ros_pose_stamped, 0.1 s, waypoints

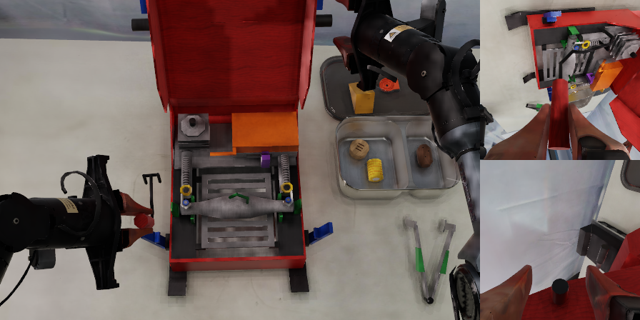R 556 -134 314, 76 39 -52, -56 -3 -83, 56. L 259 145 253, 33 -52 -79, 94 13 31, 18. Camera -5 5 985, 44 1 -90, 3 -100 0
right_pose: {position: {x: 0.5555, y: -0.1335, z: 0.3142}, orientation: {x: -0.688, y: 0.537, z: -0.205, w: 0.443}}
right_gripper: {position: 0.0565}
left_pose: {position: {x: 0.2587, y: 0.1451, z: 0.2527}, orientation: {x: 0.656, y: 0.681, z: -0.077, w: 0.316}}
left_gripper: {position: 0.0178}

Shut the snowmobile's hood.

right_pose: {position: {x: 0.5583, y: -0.1178, z: 0.3130}, orientation: {x: -0.687, y: 0.540, z: -0.207, w: 0.439}}
right_gripper: {position: 0.0554}
left_pose: {position: {x: 0.2667, y: 0.1855, z: 0.2425}, orientation: {x: 0.680, y: 0.668, z: -0.029, w: 0.303}}
left_gripper: {position: 0.0116}
